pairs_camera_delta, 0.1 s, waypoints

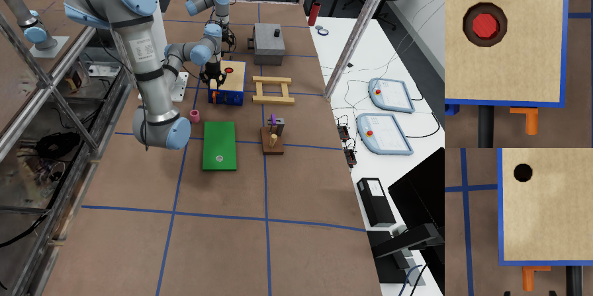R -47 -323 1260, -1 58 81, 99 10 -6, 42. L -3 -603 1459, -1 58 82, -100 -8 4, 88. Camera 986, 1 -58 -82

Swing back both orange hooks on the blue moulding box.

R: position x=-1 y=+0 z=+0 rotation rx=-0.5 ry=+0.2 rz=+0.5 grip=-1 | L: position x=-7 y=+4 z=-4 rotation rx=-0.4 ry=+0.5 rz=+0.9
